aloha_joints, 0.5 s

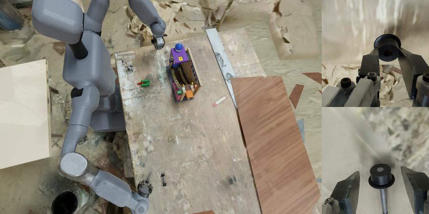R joints -54 -14 -10 61 -150 -13 70, 272 -743 24, 3 7 -100, -89 45 0, 46. L joints -78 -75 142 -105 -74 25 37, 415 323 41, -4 26 -97, -99 -15 0, 21. Camera 379 -507 1088, 3 26 -96, 100 -8 1
[-1.367, -1.308, 2.484, -1.838, -1.286, 0.444, 0.637, 0.24, -0.937, -0.243, -0.169, 1.072, -2.625, -0.219, 1.221, 0.52]

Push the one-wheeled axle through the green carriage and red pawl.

[-1.367, -1.308, 2.484, -1.838, -1.286, 0.444, 0.637, 0.00, -1.003, -0.256, -0.149, 1.074, -2.591, -0.228, 1.192, 0.52]
